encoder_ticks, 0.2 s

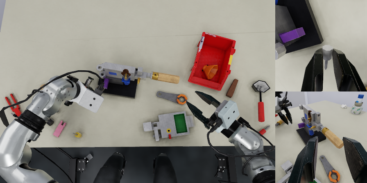R joints -16 -105 40 -17 93 -28 34, 299 -146 184, 61 78 -12, 78 -62 0, 35. L joints -75 69 -67 7 -7 -6 -66, 318 159 69, 16 -29 -94, -86 43 -28, 13. Camera 137 -6 823, 26 2 -97, 8 -100 0
1862,856,2501,1855,3107,1724,2435,35,1192,2838,1285,2130,1974,1982,1303,13

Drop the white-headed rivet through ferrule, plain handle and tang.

1862,856,2501,1855,3107,1724,2435,35,1206,2860,1339,2057,1883,2065,1376,0
